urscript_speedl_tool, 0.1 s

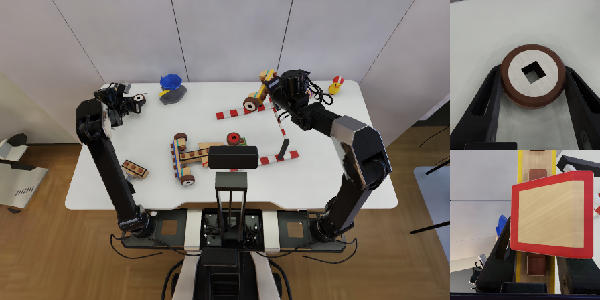R 133 646 593, -34 45 83, 42 86 -29, 31. L -402 844 710, 27 51 82, 95 -1 -30, 51. Camera 859, -2 88 47, 100 2 0

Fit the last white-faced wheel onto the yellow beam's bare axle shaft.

speedl(in_tool([0.000, 0.000, 0.000, 0.00, 0.00, 0.00]), a=5) # right
rq_move(255) # right
speedl(in_tool([0.000, 0.000, 0.000, 0.00, 0.00, 0.00]), a=5) # left
rq_move(225) # left
